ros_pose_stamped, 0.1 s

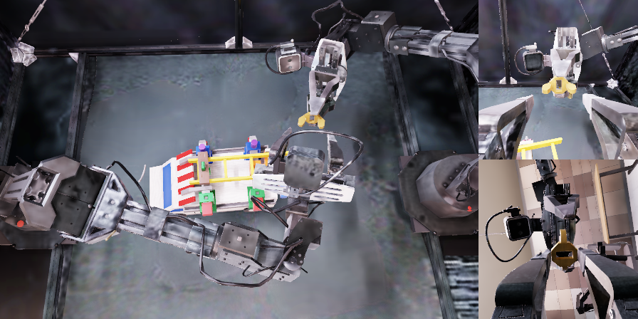R 80 -114 284, -86 49 13, -22 -14 -97, 25. L 42 -101 286, 95 -26 -17, -23 -96 18, 60. Camera -188 29 822, 34 -2 -94, -3 -100 1
right_pose: {position: {x: 0.0796, y: -0.1140, z: 0.2842}, orientation: {x: -0.605, y: -0.265, z: 0.451, w: 0.600}}
right_gripper: {position: 0.0249}
left_pose: {position: {x: 0.0417, y: -0.1009, z: 0.2860}, orientation: {x: 0.765, y: -0.034, z: 0.627, w: 0.143}}
left_gripper: {position: 0.0596}

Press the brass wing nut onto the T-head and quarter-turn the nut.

right_pose: {position: {x: 0.0799, y: -0.1137, z: 0.2840}, orientation: {x: -0.606, y: -0.264, z: 0.452, w: 0.600}}
right_gripper: {position: 0.0000}
left_pose: {position: {x: 0.0500, y: -0.1035, z: 0.2842}, orientation: {x: 0.764, y: -0.029, z: 0.628, w: 0.147}}
left_gripper: {position: 0.0609}
